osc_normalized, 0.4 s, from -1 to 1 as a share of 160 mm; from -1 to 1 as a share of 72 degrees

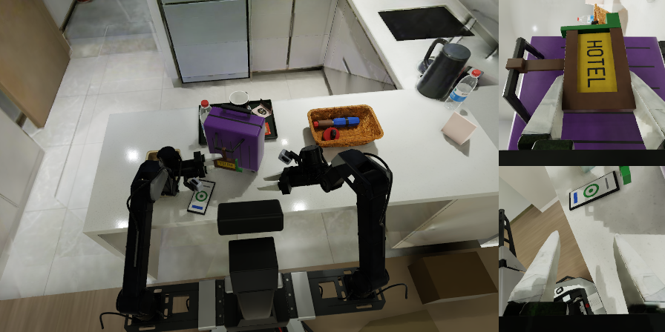R 343 -68 146, 17 91 -38, 84 -34 -43, 50. L 454 88 140, 10 -100 0, -6 0 -100, 58. Camera -155 9 1018, 55 -3 -83, -9 -100 -2

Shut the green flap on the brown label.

[-0.011, -0.011, 0.005, 0.000, -0.001, -0.001, -0.02, 0.006, -0.001, 0.000, -0.002, -0.018, 0.001, 0.65]
